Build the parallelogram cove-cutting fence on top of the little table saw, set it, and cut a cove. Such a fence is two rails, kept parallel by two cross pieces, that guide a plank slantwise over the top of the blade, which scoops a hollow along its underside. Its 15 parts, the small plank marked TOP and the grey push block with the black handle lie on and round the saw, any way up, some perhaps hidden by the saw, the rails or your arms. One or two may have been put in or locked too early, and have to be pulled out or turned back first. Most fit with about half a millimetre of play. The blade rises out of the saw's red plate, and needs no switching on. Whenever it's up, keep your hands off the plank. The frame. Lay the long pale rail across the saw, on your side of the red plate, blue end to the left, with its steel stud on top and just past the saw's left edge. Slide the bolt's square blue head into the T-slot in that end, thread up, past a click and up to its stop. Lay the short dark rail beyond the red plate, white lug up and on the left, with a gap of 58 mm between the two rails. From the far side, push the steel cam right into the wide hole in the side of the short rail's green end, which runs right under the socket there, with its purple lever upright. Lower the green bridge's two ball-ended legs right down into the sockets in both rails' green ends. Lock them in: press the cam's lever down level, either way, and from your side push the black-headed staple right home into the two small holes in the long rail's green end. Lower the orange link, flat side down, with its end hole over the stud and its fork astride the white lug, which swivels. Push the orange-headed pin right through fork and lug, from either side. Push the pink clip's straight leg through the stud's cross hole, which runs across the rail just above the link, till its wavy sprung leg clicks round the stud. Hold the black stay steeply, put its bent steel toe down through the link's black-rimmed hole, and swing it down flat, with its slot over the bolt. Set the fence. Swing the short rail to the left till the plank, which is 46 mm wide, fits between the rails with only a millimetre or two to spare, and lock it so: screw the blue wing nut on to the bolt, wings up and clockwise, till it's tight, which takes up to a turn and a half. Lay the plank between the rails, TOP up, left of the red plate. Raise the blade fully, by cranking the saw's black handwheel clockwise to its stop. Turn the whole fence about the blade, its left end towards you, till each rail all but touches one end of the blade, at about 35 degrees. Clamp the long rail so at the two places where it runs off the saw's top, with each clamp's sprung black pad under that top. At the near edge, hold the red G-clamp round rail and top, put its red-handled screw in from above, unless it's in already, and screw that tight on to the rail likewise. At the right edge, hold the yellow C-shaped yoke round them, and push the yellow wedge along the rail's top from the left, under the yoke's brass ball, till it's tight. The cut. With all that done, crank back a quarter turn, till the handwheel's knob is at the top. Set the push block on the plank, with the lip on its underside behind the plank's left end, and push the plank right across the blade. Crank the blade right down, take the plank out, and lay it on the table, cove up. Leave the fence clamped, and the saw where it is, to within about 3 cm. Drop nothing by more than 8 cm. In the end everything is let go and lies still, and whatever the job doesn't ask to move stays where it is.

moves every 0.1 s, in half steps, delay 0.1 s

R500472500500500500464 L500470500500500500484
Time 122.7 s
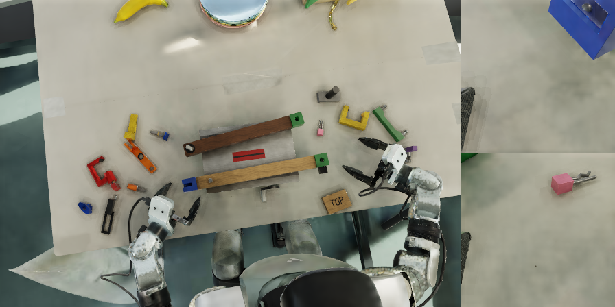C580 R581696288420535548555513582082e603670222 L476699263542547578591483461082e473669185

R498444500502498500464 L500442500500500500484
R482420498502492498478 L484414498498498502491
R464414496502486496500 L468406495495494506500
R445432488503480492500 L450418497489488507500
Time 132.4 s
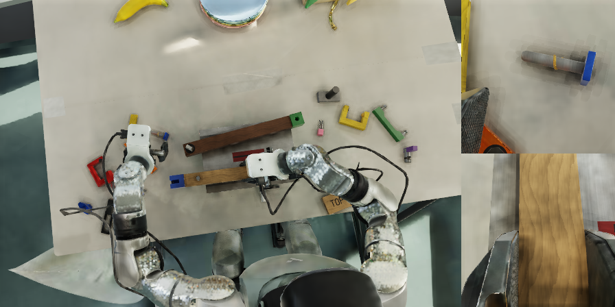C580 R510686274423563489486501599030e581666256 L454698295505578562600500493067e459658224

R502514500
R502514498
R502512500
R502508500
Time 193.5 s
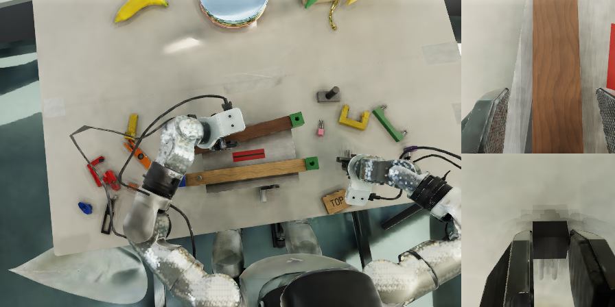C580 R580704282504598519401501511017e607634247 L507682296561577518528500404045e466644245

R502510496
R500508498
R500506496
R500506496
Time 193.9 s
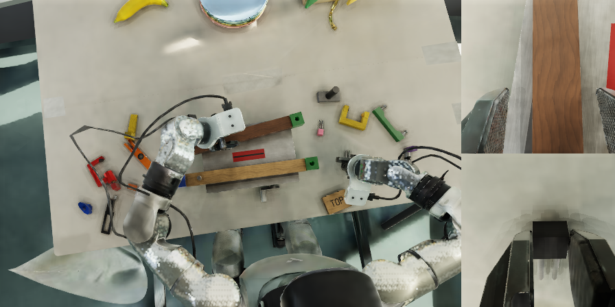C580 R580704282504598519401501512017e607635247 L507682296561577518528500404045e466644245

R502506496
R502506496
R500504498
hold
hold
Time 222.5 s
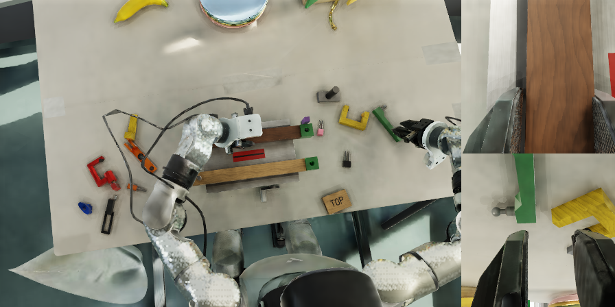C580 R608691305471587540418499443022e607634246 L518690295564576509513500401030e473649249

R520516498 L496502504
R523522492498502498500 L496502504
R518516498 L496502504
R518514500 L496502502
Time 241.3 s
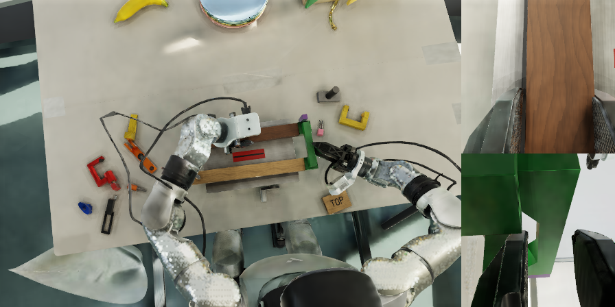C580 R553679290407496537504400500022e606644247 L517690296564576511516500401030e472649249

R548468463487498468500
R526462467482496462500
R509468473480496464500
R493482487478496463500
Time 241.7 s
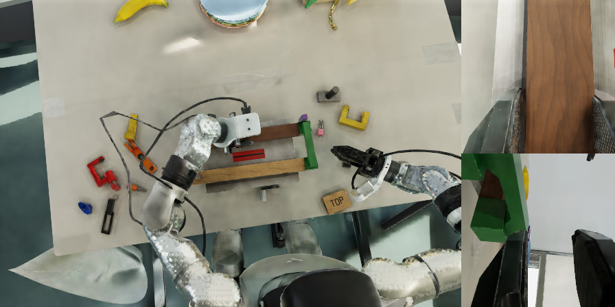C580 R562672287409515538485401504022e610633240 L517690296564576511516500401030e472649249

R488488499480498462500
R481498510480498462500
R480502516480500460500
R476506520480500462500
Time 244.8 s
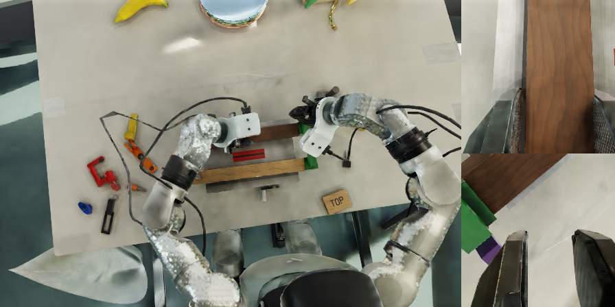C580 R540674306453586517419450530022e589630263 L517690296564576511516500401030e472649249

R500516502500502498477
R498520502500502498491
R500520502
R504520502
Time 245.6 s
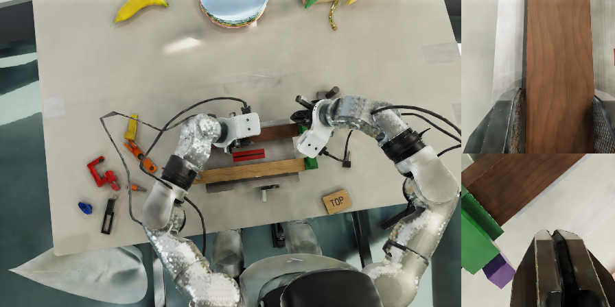C580 R540679306453587518419450531000e588632263 L517690296564576511516500401030e472649249

R502506500
R502506500
R502506500
R502506500
R502504500
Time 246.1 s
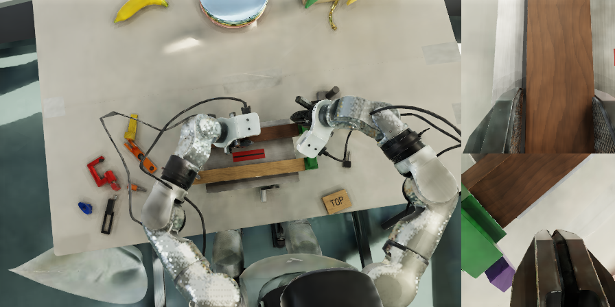C580 R540679306454587518419450531000e588632263 L517690296564576511516500401030e472649249

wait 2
R506502501
R512502501
R516500502
R520498502
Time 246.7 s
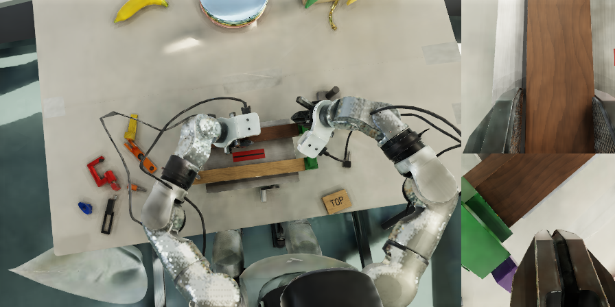C580 R541680307454587518419451531000e589632263 L517690296564576511516500401030e472649249

R522498502
R522496502
R522496502
R520496502
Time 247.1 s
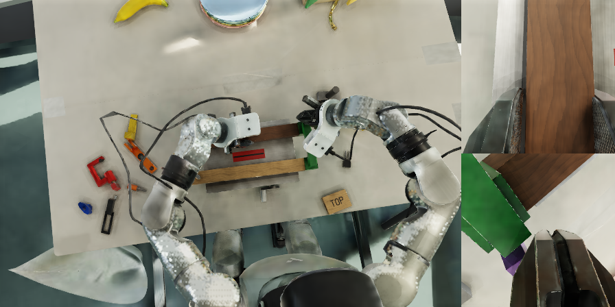C580 R544679307454587518419451531000e590632263 L517690296564576511516500401030e472649249

R522498502
R522500504
R522502504
R520502504
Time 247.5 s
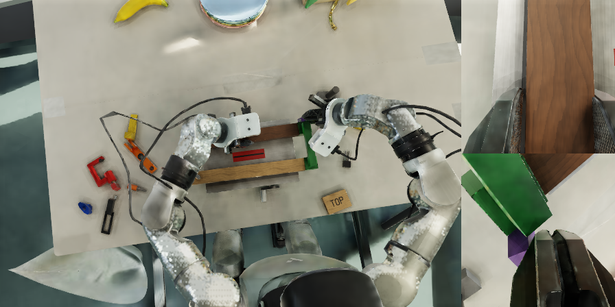C580 R547679308454587518419451531000e591632262 L517690296564576511516500401030e472649249

R520504502
R520504502
R520506502
R520508504
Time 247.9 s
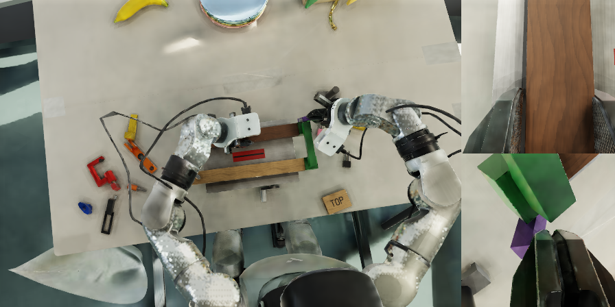C580 R550680308454587518419451531000e591633262 L517690296564576511516500401030e472649249

R518510504
R516512502
R508508499
R508510499
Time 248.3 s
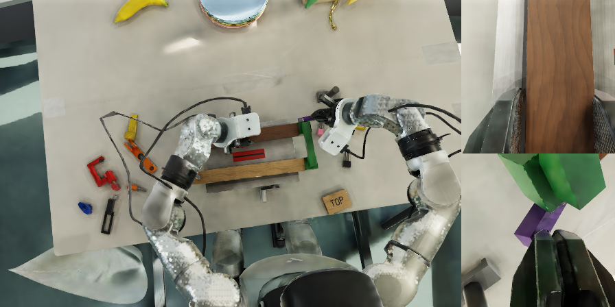C580 R553682309454587518419450531000e591634262 L517690296564576511516500401030e472649249

R508512501
R506510501
R506510501
R506514501
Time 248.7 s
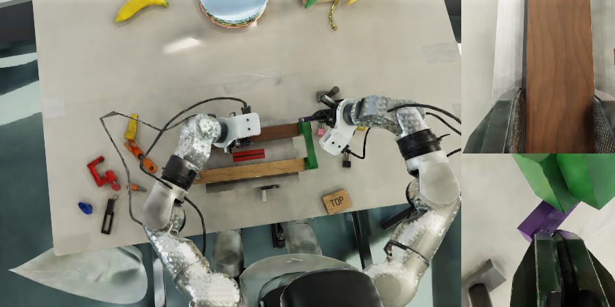C580 R554684309454587518419450531000e591635262 L517690296564576511516500401030e472649249

R504512498
R504506498
hold
hold
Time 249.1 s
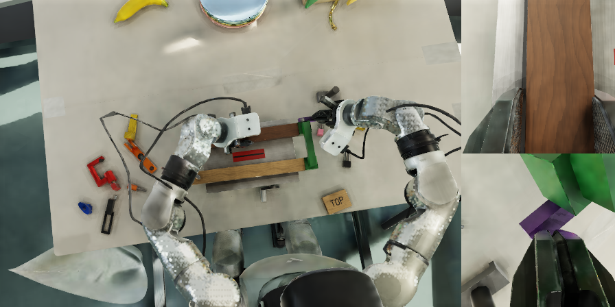C580 R554685309454587518419450531000e591635262 L517690296564576511516500401030e472649249

hold
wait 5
R507478491500498496534
R514458483503496490534
R524476464502492482523
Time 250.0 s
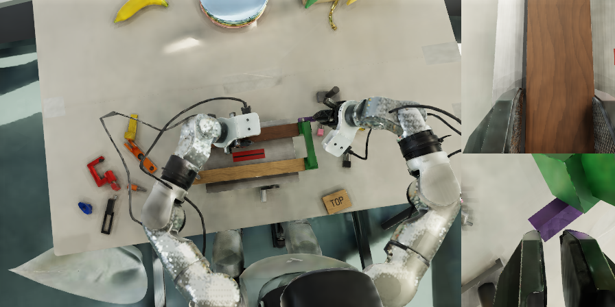C580 R556684308456588518417452530019e592634261 L517690296564576511516500401030e472649249

R532508449501490474505
R531524451501490474500
R535528452503488472500
R542532448503488470500
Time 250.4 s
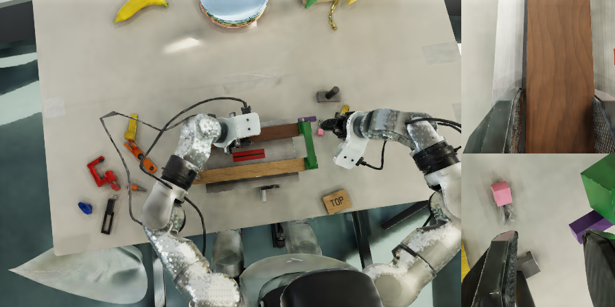C580 R562683300467593517410464526033e599630256 L517690296564576511516500401030e472649249

R539530454503488472500
R537530452501488472500
R539530454501488472500
R541528456503490472500
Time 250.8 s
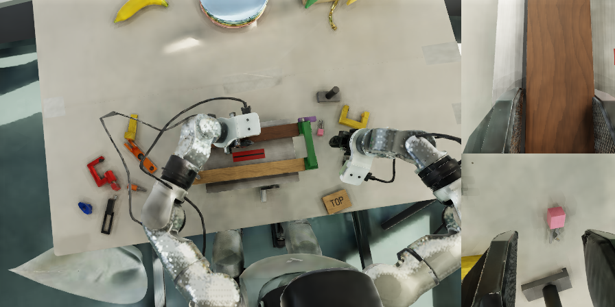C580 R570688292481597516404478520033e603629251 L517690296564576511516500401030e472649249

R525518473502492482500
R520514478502494484500
R520514478502494486500
R521514476502494486500
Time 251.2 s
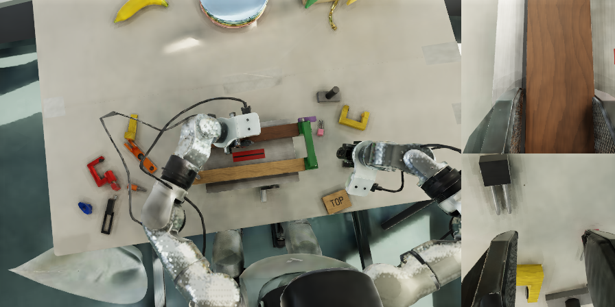C580 R575691286491598517402488516033e606629248 L517690296564576511516500401030e472649249

R518514482501496488500
R514512485501496490500
R513510487501496490500
R513508487501496490500
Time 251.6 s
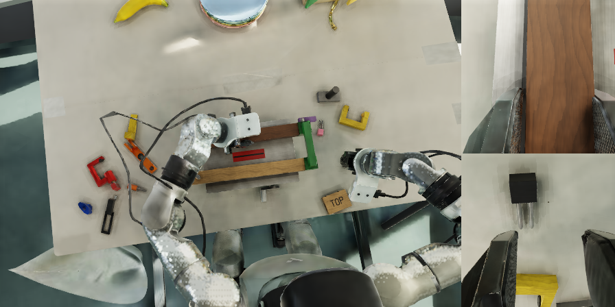C580 R578693283497598517401494513033e607628246 L517690296564576511516500401030e472649249

R513510487501498492500
R513510487501498492500
R509508491501498494500
R506504497
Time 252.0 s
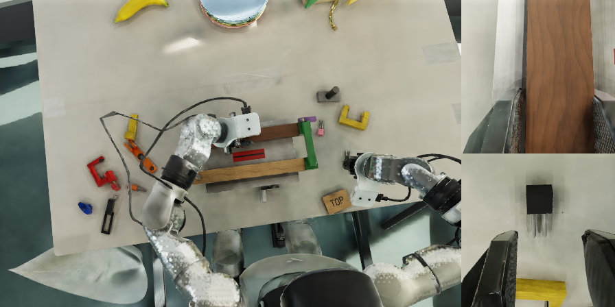C580 R579694281500598518401498512033e607628244 L517690296564576511516500401030e472649249

R504504498
R504504498
R502504498
R502504498
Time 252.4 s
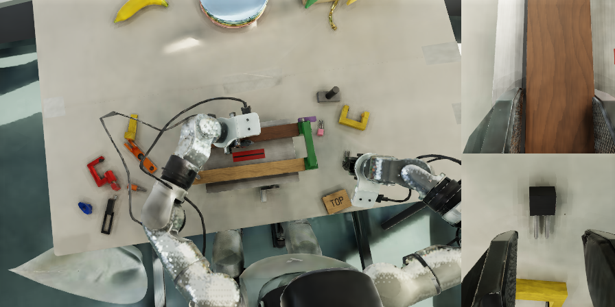C580 R580694281501598518401499512033e608628244 L517690296564576511516500401030e472649249

hold
hold
hold
hold
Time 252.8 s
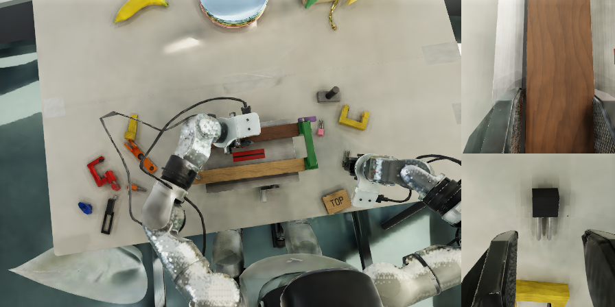C580 R580695281501598518401499512033e608629244 L517690296564576511516500401030e472649249

R500514502
R500526502
R502532504
R503530508
R503522508
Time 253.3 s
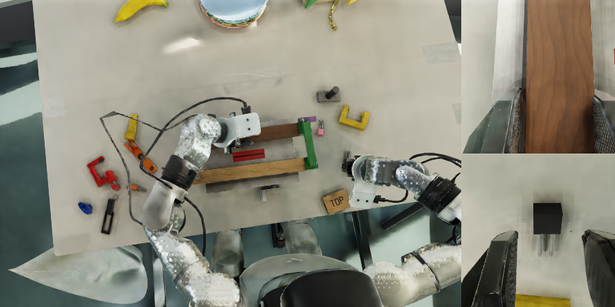C580 R580699280502599517401500511033e607630246 L517690296564576511516500401030e472649249

R503518506
R502516504
R500516504
R499514506
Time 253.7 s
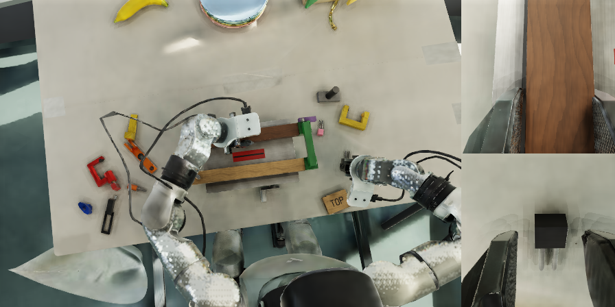C580 R580703281502598517401500511033e607632247 L517690296564576511516500401030e472649249

R501516506
R502514504
R502508502
hold
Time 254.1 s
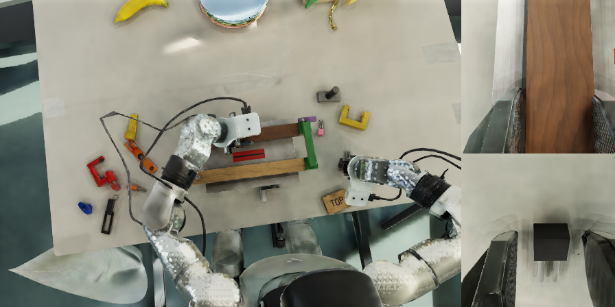C580 R580705282502598517401500511033e606633248 L517690296564576511516500401030e472649249

hold
hold
R500500502500500498467
R500500502500500498467
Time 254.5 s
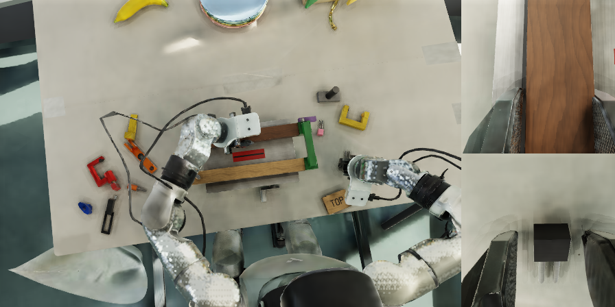C580 R580705282502598518401500511026e606634248 L517690296564576511516500401030e472649249

R500500502500500500481
R500500500500500500483
R500500500500500500483
R500500500500500500483
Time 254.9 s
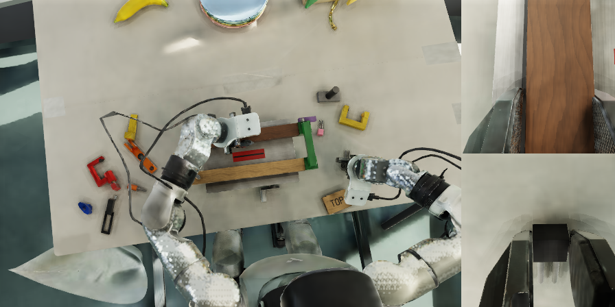C580 R580705282502598518401500511017e606633248 L517690296564576511516500401030e472649249

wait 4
R503472488
R505444476500496500490
R500428442498490500490
R491432415498484502490
R467452414498478504490
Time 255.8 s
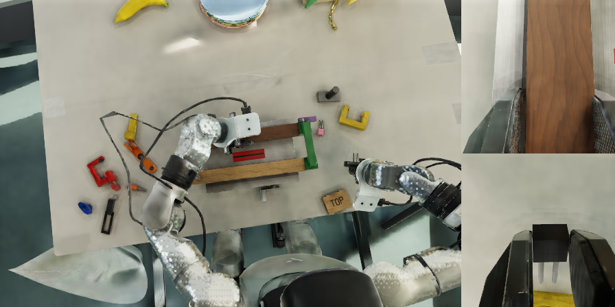C580 R583696277503598519401502510017e609629242 L517690296564576511516500401030e472649249

R439472427498476504490
R434484443498478504490
R432484462498484502490
R426484478498484502490
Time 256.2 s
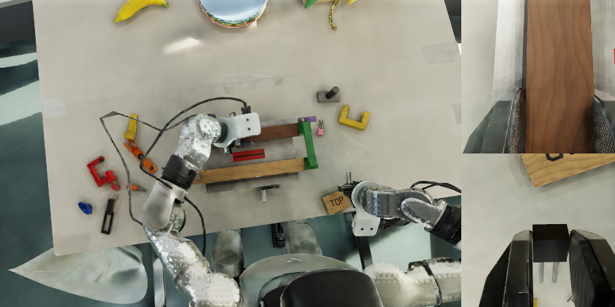C580 R574691265500598519400501497017e610626237 L517690296564576511516500401030e472649249

R425486486498488502490
R457492489
R466492498498498500490
R469492505
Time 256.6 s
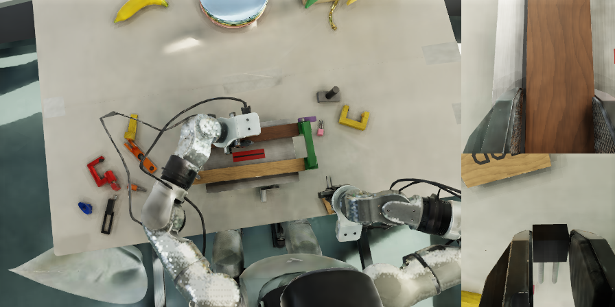C580 R563688263498598518401500489017e607628245 L517690296564576511516500401030e472649249

R465492506498496502490e480518534
R473492507e485516525
R477492508
R479492508
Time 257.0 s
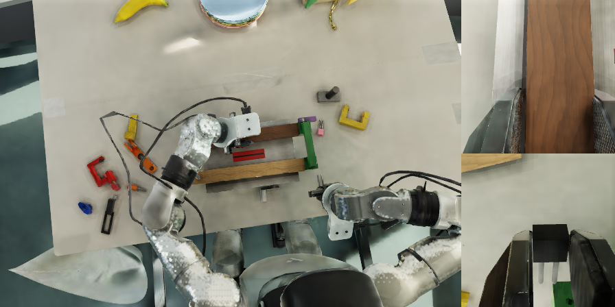C580 R558687264497598517401500486017e604630250 L517690296564576511516500401030e472649249

R483494504500500500490
R483494504
R485494504
R487496505500500500490
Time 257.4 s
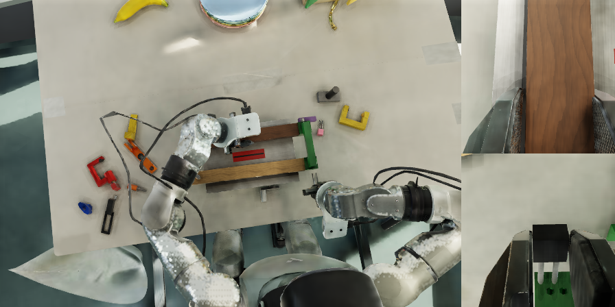C580 R554687265497598518401500485018e601631253 L517690296564576511516500401030e472649249

R492496503
R496498502
hold
hold
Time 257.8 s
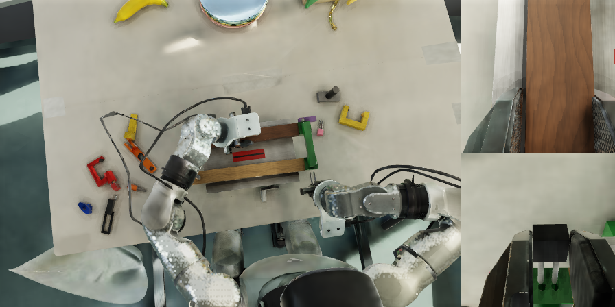C580 R553686265497598518401500485018e600631255 L517690296564576511516500401030e472649249

R496498504
R495498508
R497498508
R497498508
R497498506
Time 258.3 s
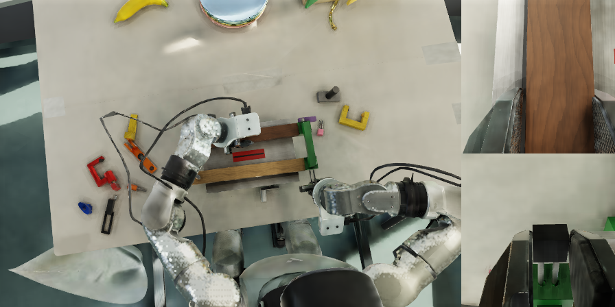C580 R553686266498598518401500486018e600631255 L517690296564576511516500401030e472649249

R497498508
R497498508
R497498508
R497498506
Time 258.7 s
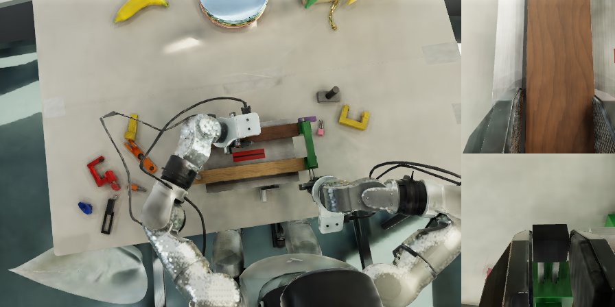C580 R553686267498598518401500485018e600631255 L517690296564576511516500401030e472649249

Re496488502
Re498488502
hold
R502502496
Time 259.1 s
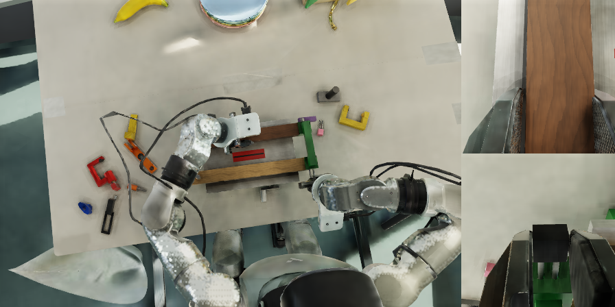C580 R553686268498598518401501485018e599630256 L517690296564576511516500401030e472649249

hold
hold
hold
hold
